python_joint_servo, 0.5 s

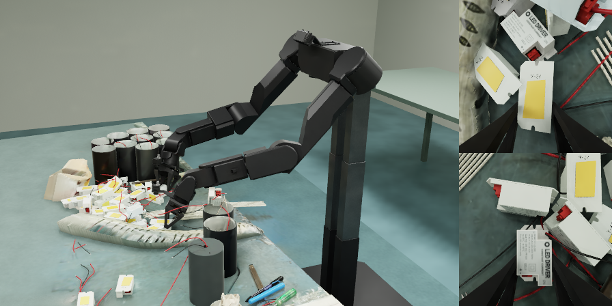R joints -38 16 21 -44 -16 38 46, 572 -197 22, 36 32 -87, 67 -75 0, 41. L joints 43 3 -23 34 2 -2 -48, 624 94 21, 49 -2 -87, -34 -92 -17, 42. Camera 965 1698 866, -31 -89 -34, -94 33 0
right.servo_j([-0.659, 0.285, 0.358, -0.763, -0.286, 0.670, 0.801])
right.gripper.move(0.041)
left.servo_j([0.748, 0.059, -0.398, 0.600, 0.040, -0.043, -0.833])
left.gripper.move(0.042)

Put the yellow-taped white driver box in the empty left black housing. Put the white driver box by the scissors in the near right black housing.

right.servo_j([-0.645, 0.291, 0.335, -0.844, -0.321, 0.673, 0.894])
right.gripper.move(0.000)
left.servo_j([0.721, 0.044, -0.458, 0.681, 0.093, -0.009, -0.875])
left.gripper.move(0.000)
